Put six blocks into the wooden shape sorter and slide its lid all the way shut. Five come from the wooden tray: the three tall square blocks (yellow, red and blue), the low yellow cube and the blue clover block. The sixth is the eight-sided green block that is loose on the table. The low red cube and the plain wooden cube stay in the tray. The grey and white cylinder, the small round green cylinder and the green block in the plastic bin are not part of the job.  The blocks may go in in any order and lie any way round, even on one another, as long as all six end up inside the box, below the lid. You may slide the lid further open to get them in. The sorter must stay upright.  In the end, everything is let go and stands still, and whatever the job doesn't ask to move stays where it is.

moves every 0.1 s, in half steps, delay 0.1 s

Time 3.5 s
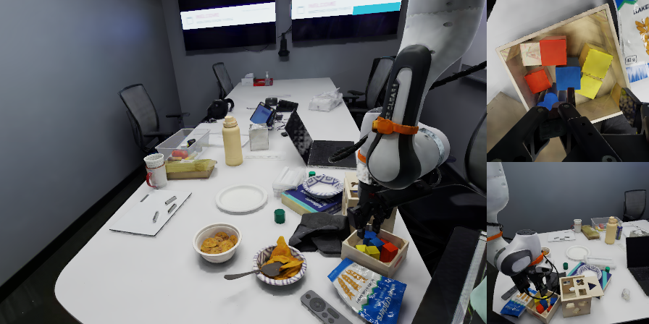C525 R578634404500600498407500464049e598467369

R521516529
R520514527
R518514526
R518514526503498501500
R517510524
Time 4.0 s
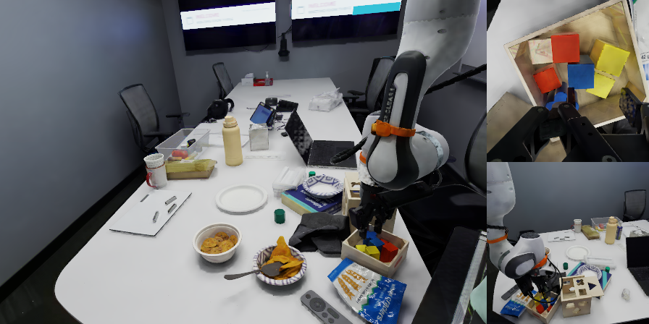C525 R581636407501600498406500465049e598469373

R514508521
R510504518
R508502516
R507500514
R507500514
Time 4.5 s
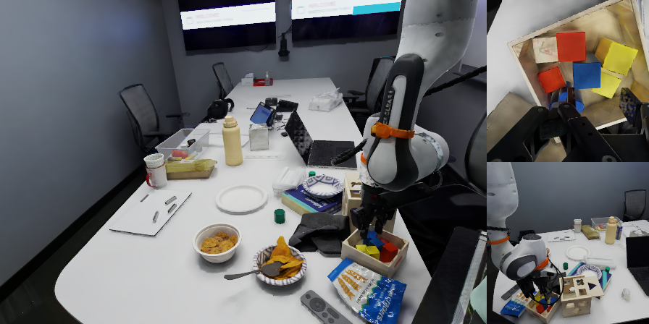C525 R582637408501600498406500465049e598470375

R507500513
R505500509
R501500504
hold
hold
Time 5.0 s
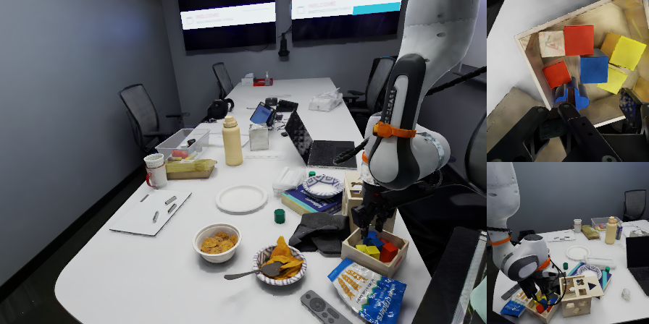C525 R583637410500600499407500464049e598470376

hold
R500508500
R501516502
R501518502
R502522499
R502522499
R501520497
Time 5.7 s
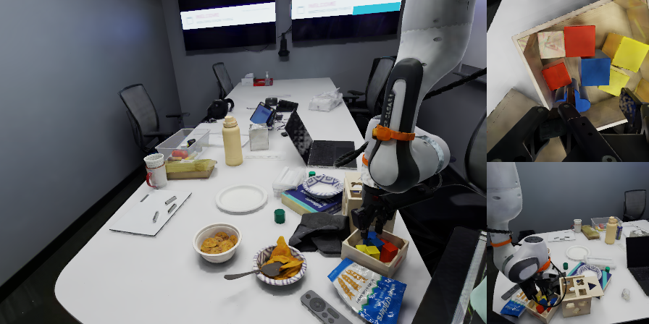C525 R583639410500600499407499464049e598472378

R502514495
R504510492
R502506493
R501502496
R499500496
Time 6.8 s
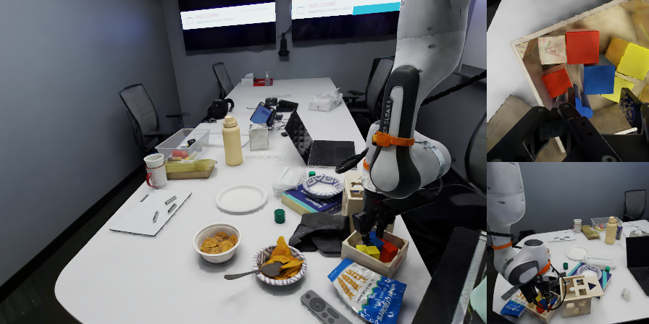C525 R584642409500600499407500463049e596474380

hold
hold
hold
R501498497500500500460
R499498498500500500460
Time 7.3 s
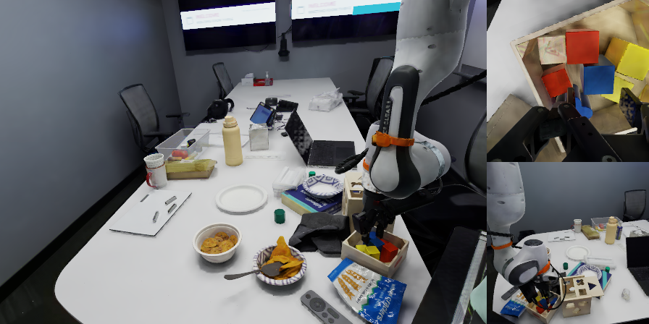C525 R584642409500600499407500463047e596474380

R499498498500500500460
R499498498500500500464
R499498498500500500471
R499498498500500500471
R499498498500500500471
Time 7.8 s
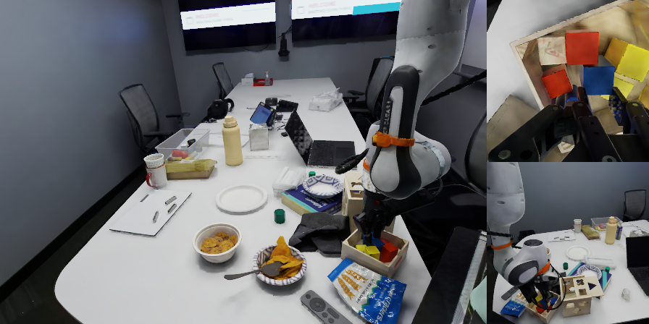C525 R584642409500600499407500463029e596473379

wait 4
R505480502
R508462506
R510444509
R513430508
R513424508
R513420506
R516408509497504499490
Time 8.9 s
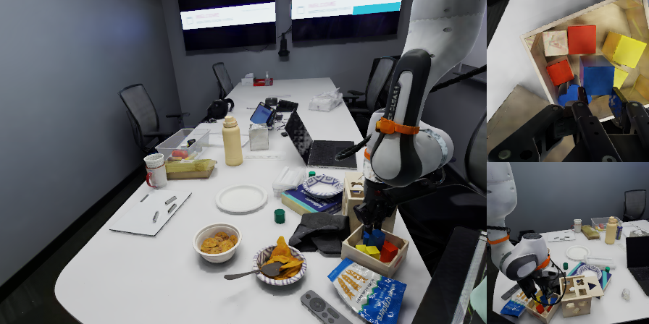C525 R584634410500600500407500464028e601467371

R518398515497512499490
R520382531499526498490
R520370546499536498490
R521378567499544498490
R522392586499550498490
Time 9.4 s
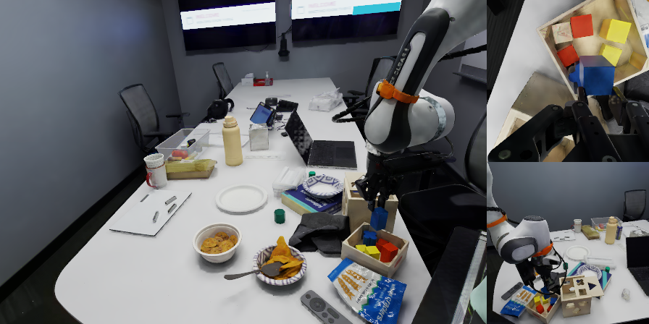C525 R586616415500600500403500478028e607459353

R520424599498548501490
R519454597496542499490
R516480588494536500490
R514494576494530500490
R511506566494524500490
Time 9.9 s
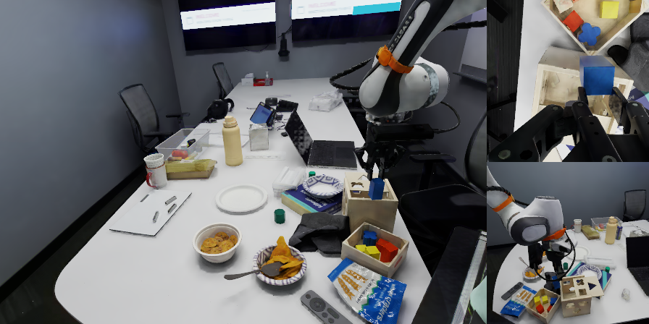C525 R589603429500600502400499504029e610457346

R510510558493518498490
R510510552493514498490
R510510545493510498490
R512508540493508498490
R511508538493508498490
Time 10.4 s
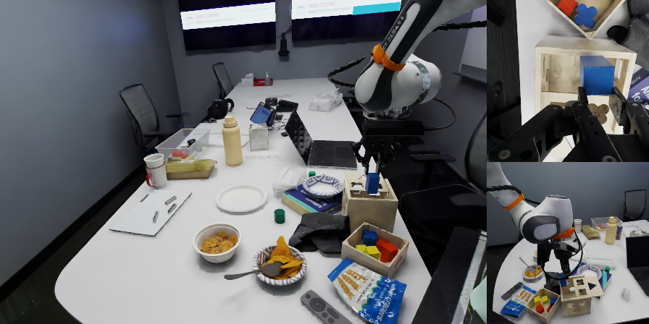C525 R590603437499600502401498515029e610459351

R511506536495508498490
R511506536495508498490
R509506531494506496490
R509508525494504496490
R509508520494502496490
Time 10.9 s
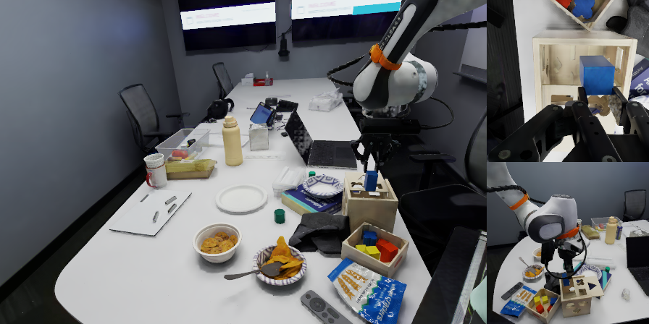C525 R591603440499600501402498520029e610459354

R509506518495500498490
R510506516495500498490
R510506516495500498490
R507506514
R504506511
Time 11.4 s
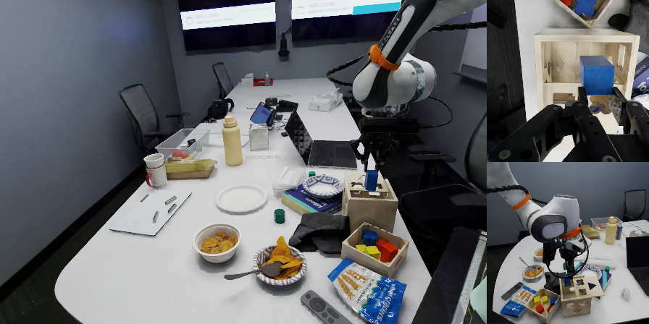C525 R592603441499600500402499520029e610460356

R498504507
R496502501
R495498498
R496496495
R499496496
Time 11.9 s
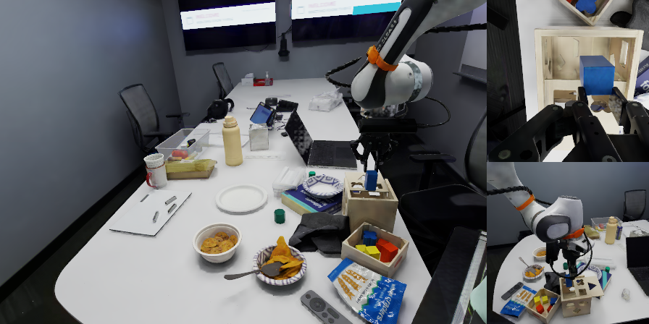C525 R592604443500600499402500520029e610460358

R501496497
R503496497
R503496497
R501496497
R501496496
R501496496
R501496496
R501498496
R501500496
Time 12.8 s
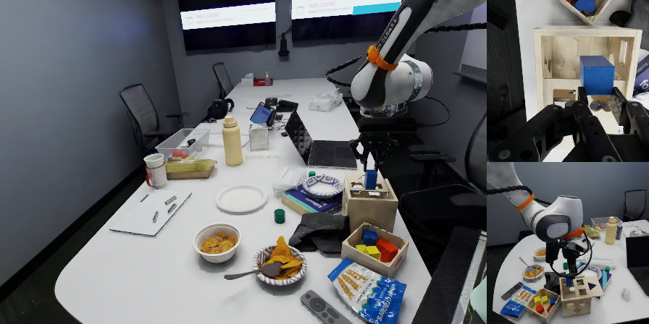C525 R592604443500600499402500520029e610460358

R501502496
R501502496
hold
hold
hold
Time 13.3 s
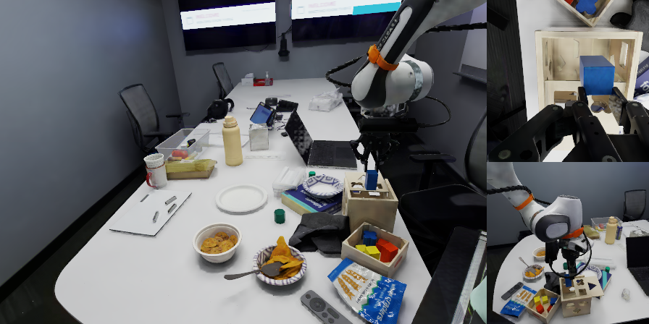C525 R592604442500600499402500520029e610460358

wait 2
R500522500
R500542500498500501490
R500562500
R499578504
R498588507
R499592509
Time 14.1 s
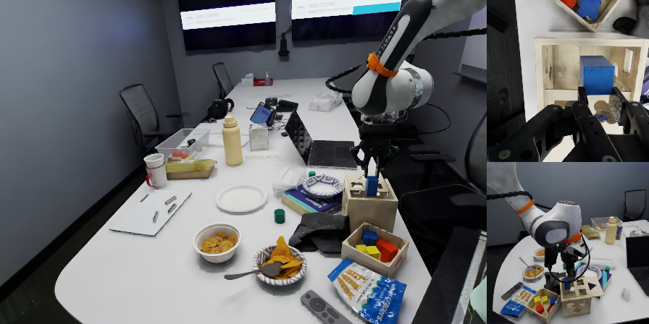C525 R592610441500600498402500520029e609462361

R501592508
R501592508
R501590508
R501586508
R500568511
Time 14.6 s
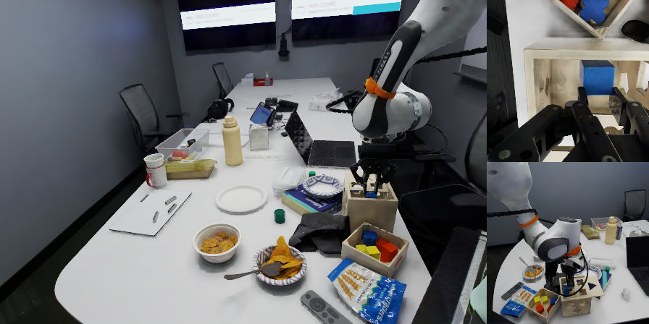C525 R592623439499600497402500520028e609467372

R498560511
R498554513
R499550515
R499546515
R501542515
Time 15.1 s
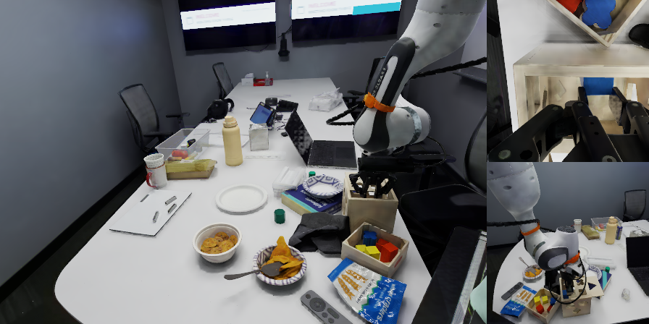C525 R592631438499600497402500520028e608471379

R501538515
R500538513
R500538513
R500540513
R500534513
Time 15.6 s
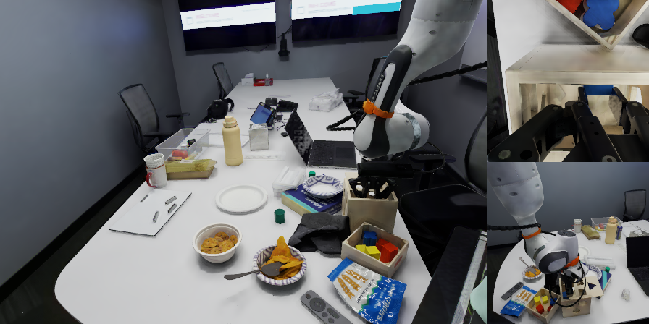C525 R592635437499600497402499520028e607473382

R502530512
R502524512
R503520514
R503520514
R503518514
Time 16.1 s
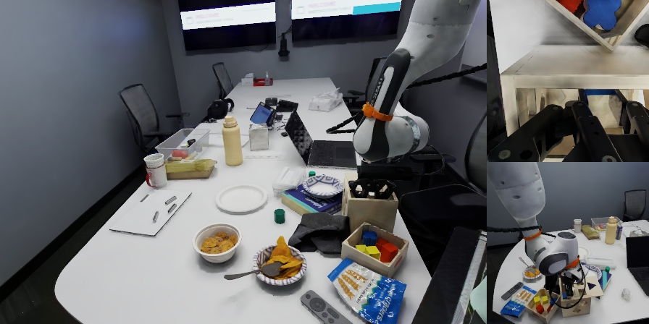C525 R592637437499600497402499520028e607474384

R500518513
R500514511
R498508507
R499502504
hold
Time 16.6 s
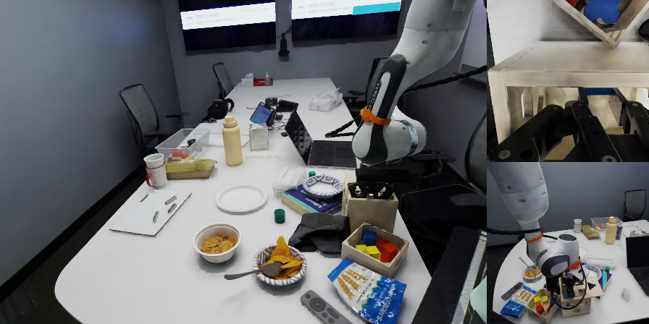C525 R592639439500600498402500520028e606476386

R500494500
R499496498
R501496497
R501496497
R501496497
R501496497
R501496497
R501496497
R501496497
R501496497
R501496497
R501496496
R501496496
R501498496
R500498494
R501500496
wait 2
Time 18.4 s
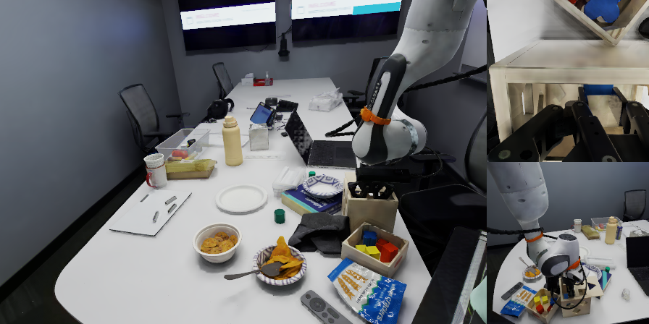C525 R592639439500600498402500520028e606476386

hold
hold
R500500500498498501514
R500500500498498501505
R500500500498498501505
hold
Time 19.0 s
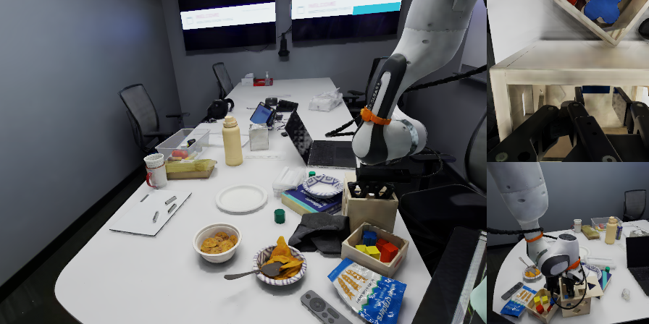C525 R592639439500600498402500520034e606476386

hold
hold
hold
hold
hold
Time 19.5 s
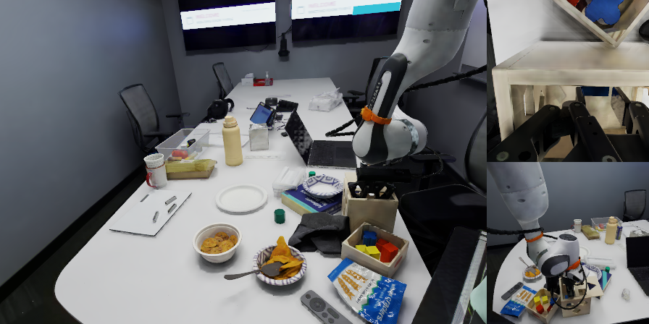C525 R592639439499600497402500520033e606476386

hold
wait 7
R499476504
R501450508
R501412508
R502382506
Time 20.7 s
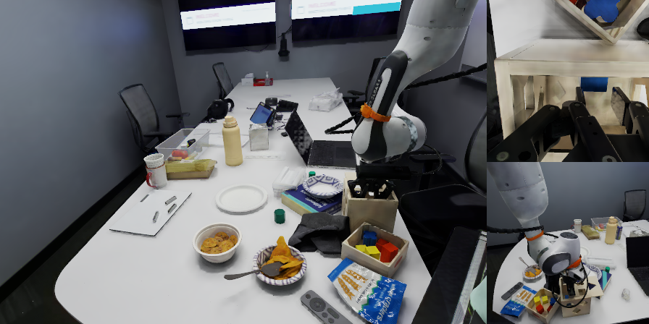C525 R592636440500600497402500519033e606474383

R474374505503504501500
R446378502503506501500
R421410498503506501525
R406440499503508501525
R398464504501510502522
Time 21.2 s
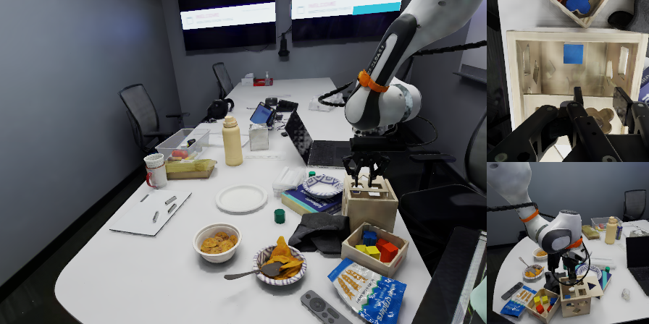C525 R586616443500600498402501519041e607465370

R424484506499510503512
R423494510498510501500
R419500516498510501500
R405504519500510500500
R421508517500510500500
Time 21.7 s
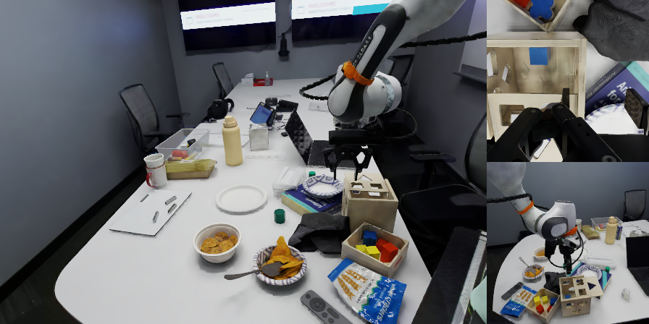C525 R572611445500600499402500522058e604465368

R417522519500510500500
R418532520500510500500
R409540524500508500500
R426536520499506498500
R426546520499508498500
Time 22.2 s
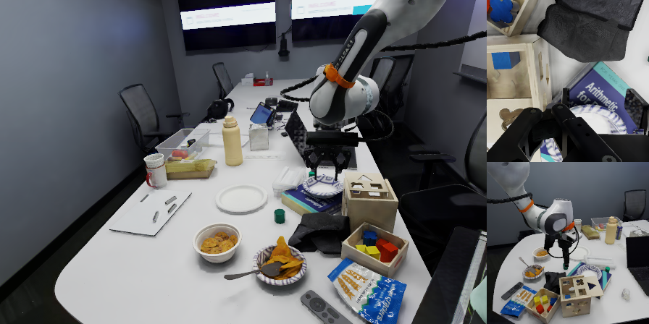C525 R557612447499600499403499525058e599468372

R424556520499508498500
R417564523499508498500
R435556519499508498500
R433564521501508497500
R436570523501508497500
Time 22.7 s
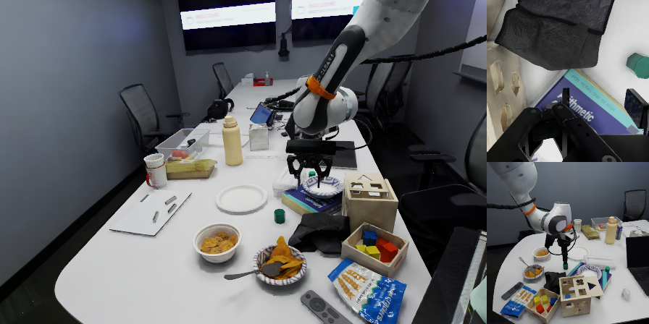C525 R545619449499600498404500527058e593474379

R428578525504508499500
R442568523504506499500
R438572524504508499500
R439572526504508499500
R437570526506508500500
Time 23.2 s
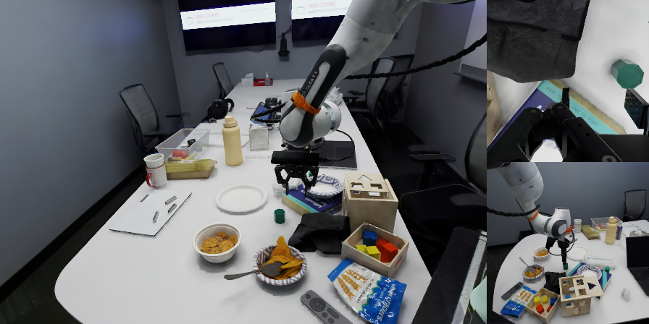C525 R535628451500600497405501530058e586482385

R440568523506506500500
R454556520506504500500
R462550520506504498500
R466542518506504498500
R470540517506506498500
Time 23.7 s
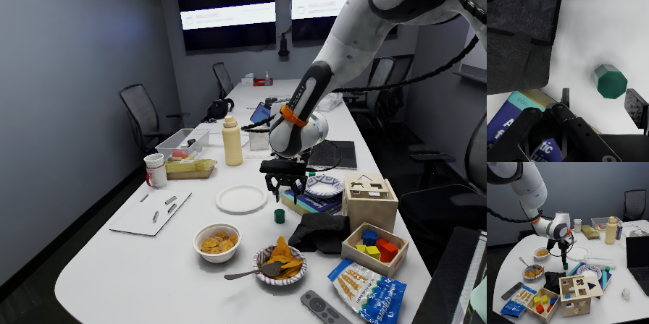C525 R527635453499600497405500532058e581489389

R473538514506504498500
R476536511506504498500
R478534510506504498500
R477534508506504498500
R477534508506504498500
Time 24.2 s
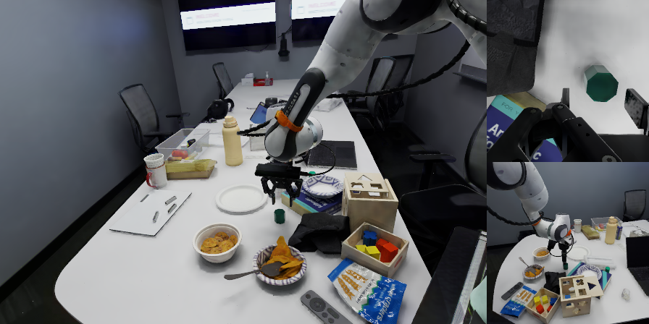C525 R524638454499600498406500533058e579492391

R481530507504504499500
R486526507
R489522506
R491520505
R492520503
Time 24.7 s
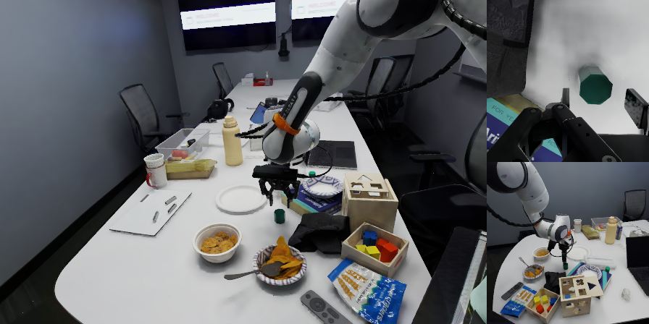C525 R522640455499600498406500533058e577494391

R494520502
R494518502
R494512502
R495506504
R497502503
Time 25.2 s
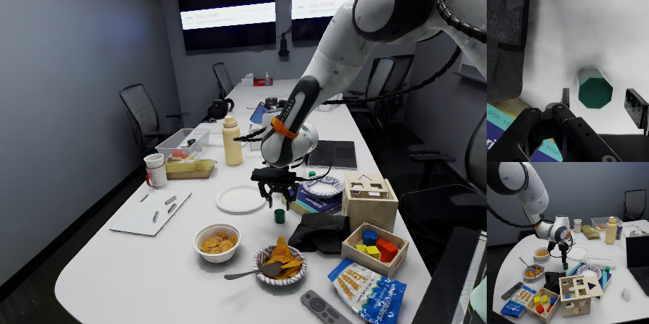C525 R521642455500600498406501534058e576496391

hold
R503498501
hold
hold
hold
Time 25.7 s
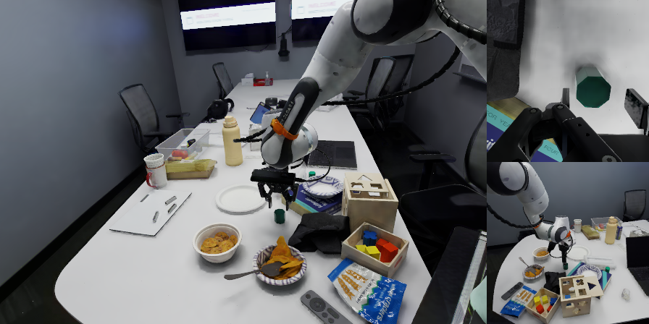C525 R521643455500600499406500535058e575496392

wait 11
R502508499
R503516501500502500500
R503522503
R504520505
R502522506
R500524506
R500526506
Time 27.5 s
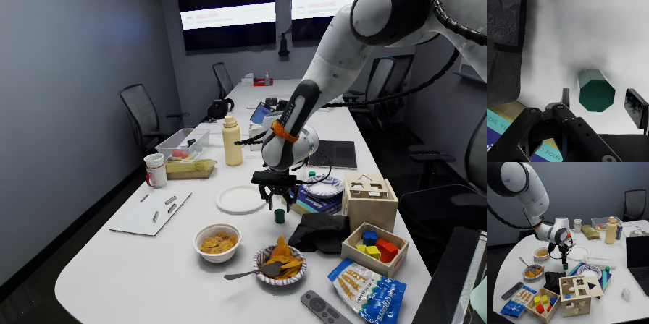C525 R522645455500600499406500535058e575497392

R499528509
R499526509
R498520511
R496514512
R496510514
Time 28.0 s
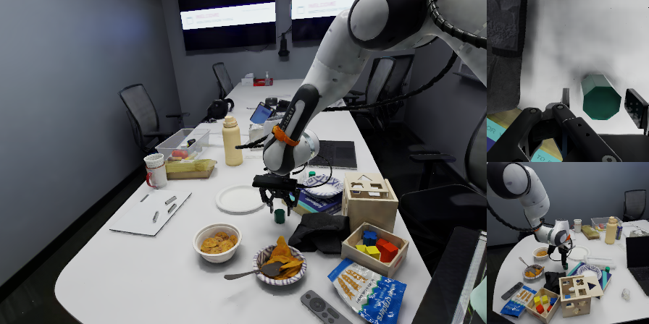C525 R522648454500600499406500535058e575499393

R496508514
R496508514
R496508512
R495508510
R496506506
R496504501
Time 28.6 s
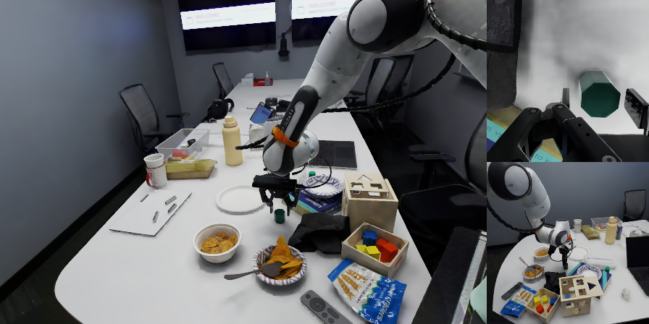C525 R522648456500600499406500535058e574500393

hold
hold
R499496498
R501496497
R501496497
R504498499
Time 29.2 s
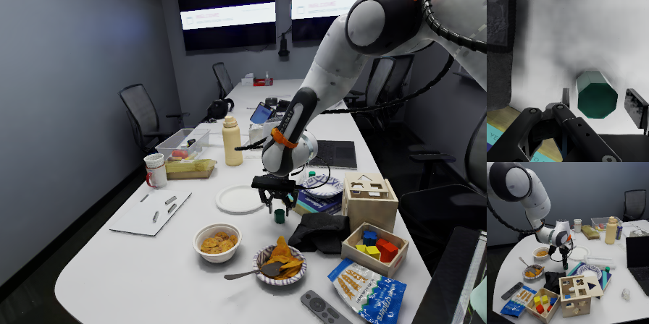C525 R521649456500600500406500535058e574501394

R504496499
R504496499
R501496497
R501496497
R501496497
R501496497
R501496497
R501496497
R501498497
R501498497
R502498495
R502500495
R502500495500500500460
R502500495500500500460
R503500497500500500460
R503500497500500500460
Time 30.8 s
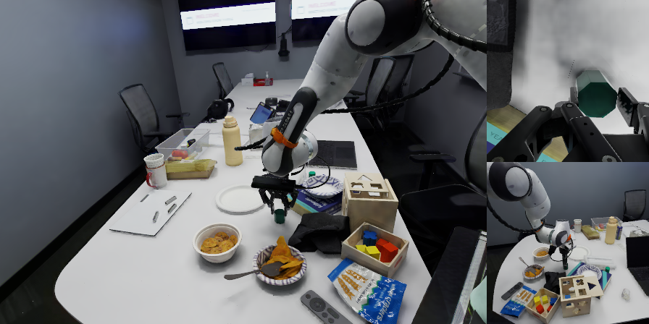C525 R521649456500600500406500535041e574501393

R501500497500500500463
R502500499500500500463
R500500500500500500463
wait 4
R501474502
R501448502
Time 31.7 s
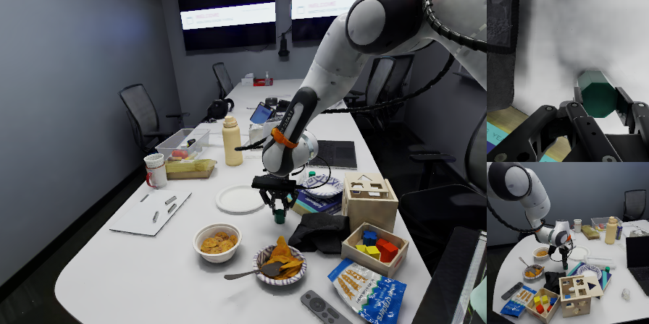C525 R522649455500600500406500535037e574499393

R512416498
R525394491
R558386479497496499490
R589388471498494501490
R616392463496490501490
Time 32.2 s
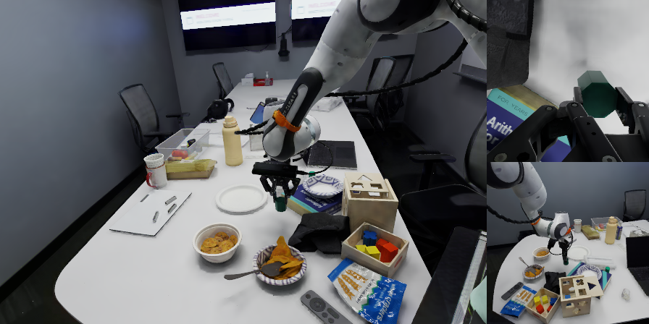C525 R524634456501600501406500535037e578490388

R628394459496490501490
R632400453496488501490
R629404450495488504490
R615424449495488504490
R604440453497488503490
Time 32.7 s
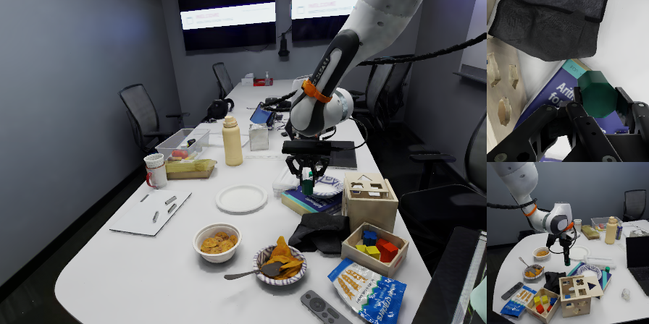C525 R548617452502600501405502531037e591474378

R593454458497490503490
R560470470498492505490
R560480477498492505490
R565486479499492504490
R578488481499490504490
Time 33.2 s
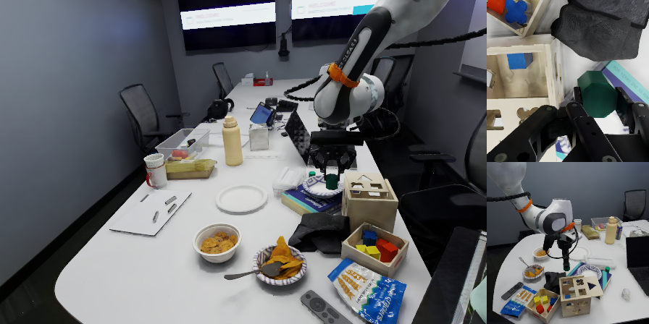C525 R564611445502600499404503527037e600466368

R562488489501492504490
R565488492504492505490
R562490495505492507490
R564492494505492507490
R560492496504494505490
